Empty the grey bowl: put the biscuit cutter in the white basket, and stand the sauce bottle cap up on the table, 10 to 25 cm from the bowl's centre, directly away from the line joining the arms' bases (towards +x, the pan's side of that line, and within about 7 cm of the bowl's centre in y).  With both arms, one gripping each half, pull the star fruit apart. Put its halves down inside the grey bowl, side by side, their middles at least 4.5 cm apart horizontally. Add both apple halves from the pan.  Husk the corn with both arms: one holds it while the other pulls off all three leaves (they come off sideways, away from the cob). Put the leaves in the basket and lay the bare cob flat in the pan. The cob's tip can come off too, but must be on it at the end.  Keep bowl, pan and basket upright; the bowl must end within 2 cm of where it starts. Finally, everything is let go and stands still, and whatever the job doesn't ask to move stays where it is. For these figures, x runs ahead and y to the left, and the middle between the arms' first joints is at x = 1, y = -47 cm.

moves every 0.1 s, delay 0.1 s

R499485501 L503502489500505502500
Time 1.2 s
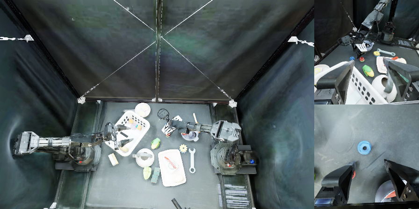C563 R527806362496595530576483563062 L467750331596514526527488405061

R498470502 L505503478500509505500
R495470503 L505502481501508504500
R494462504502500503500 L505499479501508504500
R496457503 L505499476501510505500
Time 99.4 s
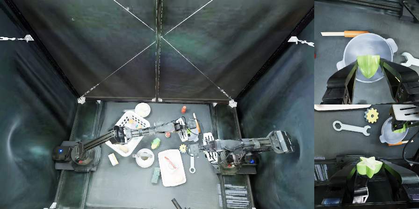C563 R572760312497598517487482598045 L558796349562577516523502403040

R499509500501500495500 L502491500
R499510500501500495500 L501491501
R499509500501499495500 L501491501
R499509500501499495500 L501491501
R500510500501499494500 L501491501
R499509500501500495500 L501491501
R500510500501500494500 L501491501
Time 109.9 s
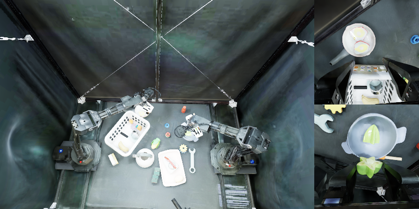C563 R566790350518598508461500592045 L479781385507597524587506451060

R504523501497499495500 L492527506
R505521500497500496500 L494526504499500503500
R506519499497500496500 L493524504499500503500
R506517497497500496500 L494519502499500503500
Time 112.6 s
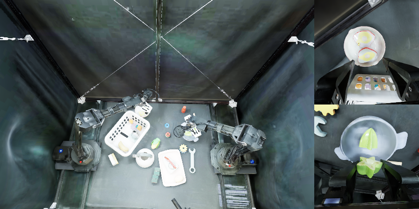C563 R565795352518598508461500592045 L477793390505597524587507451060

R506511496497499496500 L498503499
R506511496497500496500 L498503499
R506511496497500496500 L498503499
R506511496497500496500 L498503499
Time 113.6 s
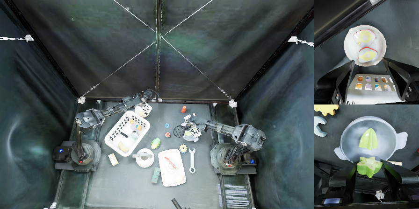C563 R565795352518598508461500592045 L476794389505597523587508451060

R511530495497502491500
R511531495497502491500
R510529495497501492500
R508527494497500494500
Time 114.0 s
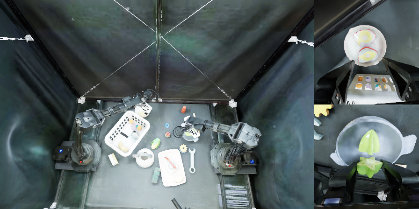C563 R566800352522597506463502593045 L476794389505597523587508451060

R506523493498499495500
R504520492498499495500
R501516492498499496500
R499513491497499496500
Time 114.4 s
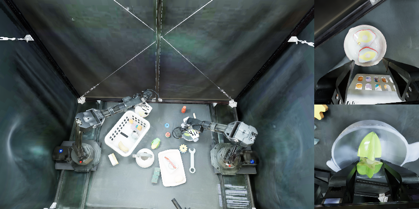C563 R566805352524597506464503593045 L476794389504597523587508451060

R498511492498499496500
R497510492498499496500
R496509493498499496500
R496508493498499496500
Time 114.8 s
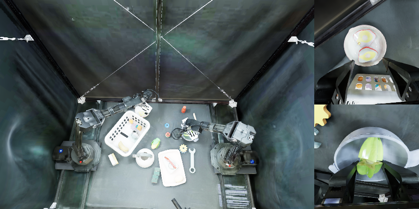C563 R564806351525597506464504593045 L476794389504597523587508451060

R498508494498499497500
R500509495498499497500
R505510496498499497500
R507510497498499497500
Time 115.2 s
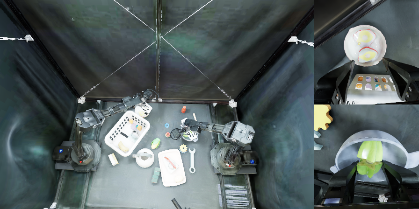C563 R563806350525597506464504593045 L476794389504597523587508451060

R509511498498499497500
R513511497498499496500
R515511498498500496500
R514510498498500496500
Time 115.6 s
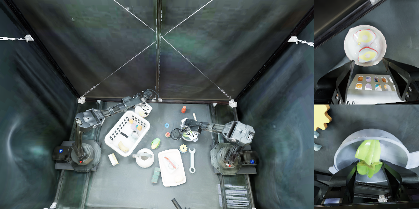C563 R564807350524597506463504593045 L476794389504597523587508451060

R512510497498500496500
R508508496498499496500
R508508496498499497500
R508508496498499497500
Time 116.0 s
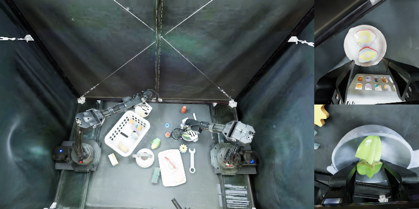C563 R565807351525597506464504593045 L476794389504597523587508451060

R507508496498499497500
R508508496498499496500
R508508496498499496500
R508508496498499496500
R507508495498500496500
R507508495498500496500
R507508496498499497500
R507508496498499497500
R506507496498500497500
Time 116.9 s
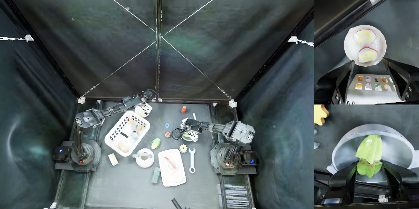C563 R565807351525597506464504593045 L476794389504597523587508451060

R506507497499500497500
R506507497499500497500
R506507496498500497500
R505507496498500497500
R505506496498500497500
R506507496498500497500
R505507496499500497500
R504507497
R505507497498500497500
R505507497498500497500
R504507496498500497500
R504506497
R504506497499500498514
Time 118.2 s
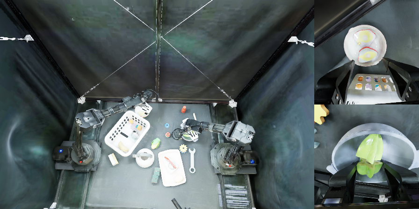C563 R566808351525597506463504593045 L476794389504597523587508451060

R504507497
R504506497499500498496
R505506496498500497491
R505506496498500497495
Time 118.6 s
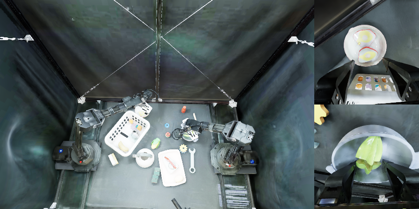C563 R566808351525597506463504593054 L476794389504597523587508451060

R505506497498500497500
R504507497
R504506497
R504506497
R504506497
R503498497
R502490497
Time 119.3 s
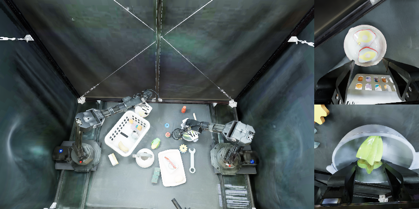C563 R566808351526596505463505593048 L476794389504597523587508451060

R498476499
R495467500500500499500
R495471500
R494471494501501500500 L499507501498499498500
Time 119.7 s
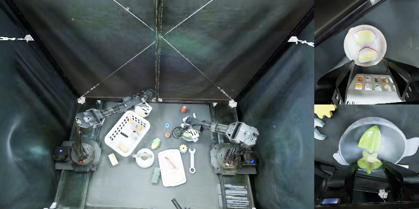C563 R566799351527596505464505593048 L476794389504597523587508451060

R493468488501502501500 L499513503497499496500
R492468486501502502500 L497515503497499496500
R491471479501503503512 L495516505497498496500
R491474474501505505512 L495516505497498496500
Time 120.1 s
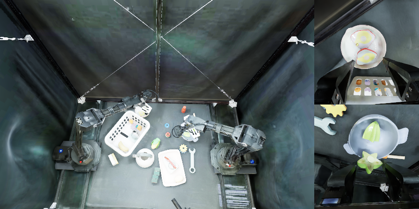C563 R564787348525597506467503594051 L476798389508598520587503451060

R491476470501506505508 L496516505497498496500
R493476468500506506500 L497514504498498498500
R494477466499506507500 L497512503
R495477465499506507500 L498510503499499499500
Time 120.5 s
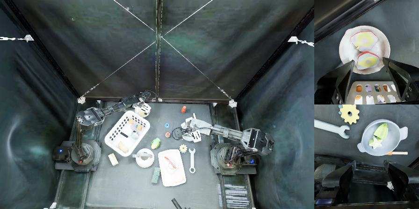C563 R562778338518598506475499597060 L476803390512598518588498453060

R497487475499504504500 L498507502
R499488475498503503500 L497507503
R502485471498505504500 L497508502
R502483467497505505500 L498508502
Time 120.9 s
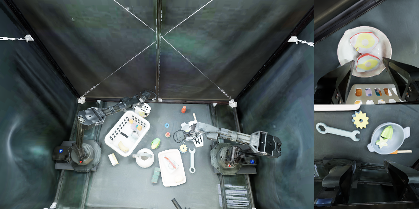C563 R561771330511599505481498598060 L476805391512598518588497453060

R504485469497504504500 L498507503
R505489474497503503500 L498507503
R505492478497502502500 L498506503
R504496482497502500500 L498504503
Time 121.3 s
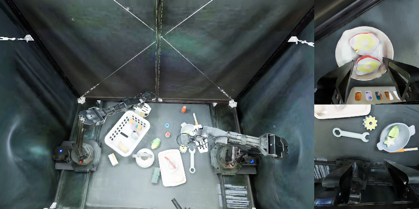C563 R563763319501600502488498599060 L476807391512598517588497453060

R502500488 L497503503
R502502490498500498500 L497502503
R502501490498500499500 L497502502
R502501490 L497501502
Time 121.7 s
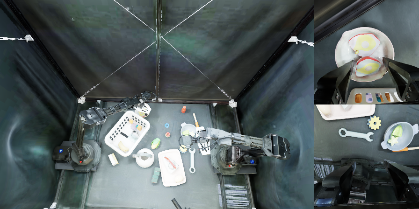C563 R564760316499600500489500599060 L477808391512598517588497453060

R502502490498501498500 L497501502
R502503491498501498500 L497501502
R502502491 L497501502
R502503492498500498500 L497501501
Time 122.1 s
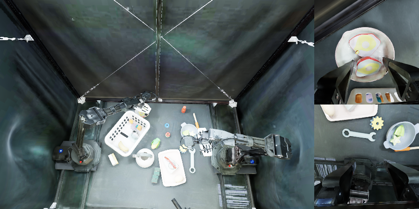C563 R565758313497600499491501600060 L476808391512598517588497453060

R500505494 L498501501
R499506496 L498501501
R499507498499500497500 L498501501
R499507498499500497500 L498501501
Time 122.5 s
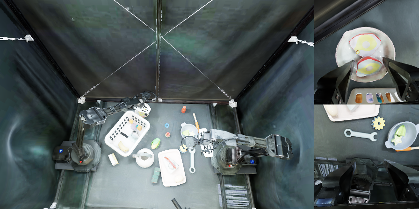C563 R565757312496600498491502600060 L476808391512598517588497454060

R499507498500500496500 L498501501
R499507498500500497500 L498501501
R499507498499500497500 L498501501
R499507498499499497500
R499508498499499496500
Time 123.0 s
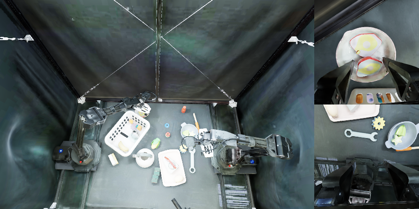C563 R566757312496600498491502600060 L476808391512598517589497454060

R499508499500500496500
R499508499500500496500
R498507499499499497500
R498508498499499497500
R498508499499499496500
R499507499500500496500
R499507499500500496500
R498507499499500497500
R498507499499499497500
R498507499499499497500
R499507499500499497500
R498507499500500497500
R498507499500500497500
R498507499499500497500
R498507499499499496500
R498507499499499496500
R498507499499500497500 L500500500500500500481
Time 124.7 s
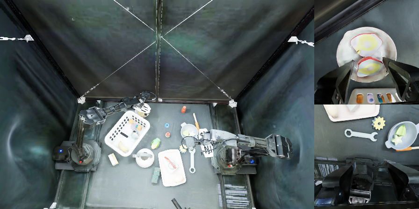C563 R566757312496600498491502600060 L476808392512598517589497454060

R499507498499500497500 L500500500500500500481
R498507499500500497500 L501499501500501500489
R498507499500500497500 L500500500500500500492
R498507499500500497500 L501499500500500500492
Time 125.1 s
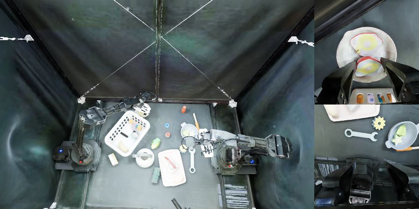C563 R566757312496600498491502600060 L476809392512598517588497453050

R499507498499499497500 L501499500500500500492
R499507499499499497500
R499507499499499496500
R499507499500500496500
R498507499500500497500
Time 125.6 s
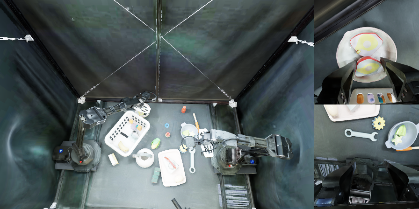C563 R566757312496600498491502600060 L476809392512598517588497453050

R498507499499500497500
R498507499499499496500
R498507499499499497500
R498507499500500497500
R498507499500500497500
R498507499499500497500
R498507499499499496500
R499507499500499496500
R498507499500500497500
R498507499499500497500
R498507499499499497500
R498507499500499497500
R498507499500499497500
R498507499500500497500
R498507499499500497500
R498507499499500496500
R499507499499500496500
R499507499500499497500
R498507499500499497500
R498507499499500497500
R498507499499500497500
R498507499500499497500
R498507499500499497500 L501488499501502498490
R498507499499500497500 L503476497502503497490
R498507498499500496500 L507463495503508494490
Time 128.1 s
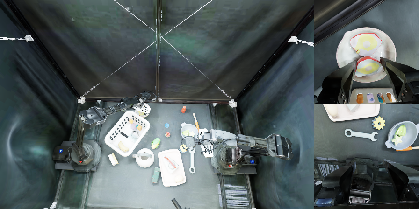C563 R566757312496600498491502600060 L476807392513598517588497452049

R498507499500500497500 L510456492504512492490
R498507499500499497500 L513458489504515489490
R498507499499499497500 L515461487505516488490
R498507499499499496500 L520467486505517488490
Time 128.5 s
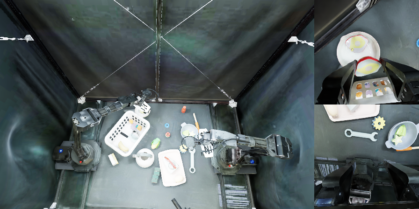C563 R566757312496600498491502600060 L480794390525595519579491440049

R499507499500500496500 L524471486505517488490
R499507499500500497500 L531480483503518489490
R498507499499500497500 L536485481502518489490
R498507499499499497500 L528490486501512492490
